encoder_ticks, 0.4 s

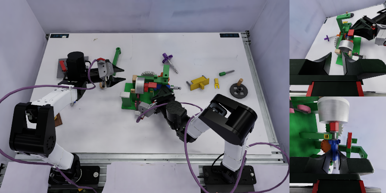R joints 50 107 28 69 24 -80, 350 -54 113, 89 43 -17, 20 -4 98, 21. L joints -8 89 50 16 65 41, 371 114 193, 27 -95 -17, -93 -20 -32, 34. Camera -155 3 955, 48 2 -88, 0 -100 -2
2613,3261,2372,2831,2322,1137,21,1961,3066,2616,2231,2784,2519,34

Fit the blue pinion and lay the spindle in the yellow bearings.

2610,3269,2369,2838,2320,1133,0,1961,3066,2616,2231,2784,2519,35
